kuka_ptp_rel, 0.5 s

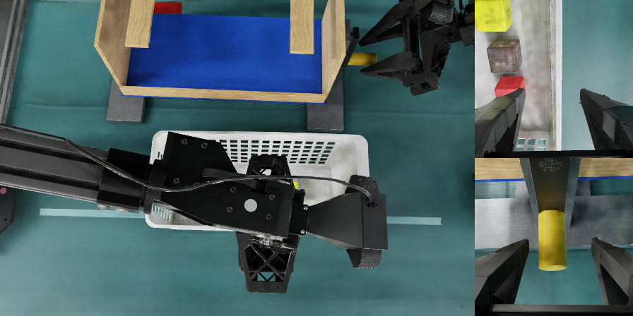R joints -61 -1 53 -98 -42 55, 222 -191 87, 3 77 -64, 100 -6 -2, 47. L joints -8 29 -16 3 77 -8, -55 -27 124, 5 -3 -100, -100 1 -5, 42. Camera -130 2 690, 29 2 -96, 2 -100 -1

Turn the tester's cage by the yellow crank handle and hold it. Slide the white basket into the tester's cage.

R: PTP_REL {A1 -0.15, A2 0.09, A3 -0.24, A4 -0.48, A5 -0.19, A6 0.43}
R: GRIP(3.9)
L: PTP_REL {A1 -0.08, A2 0.22, A3 0.48, A4 0.28, A5 -0.75, A6 -0.12}
L: GRIP(0.0)
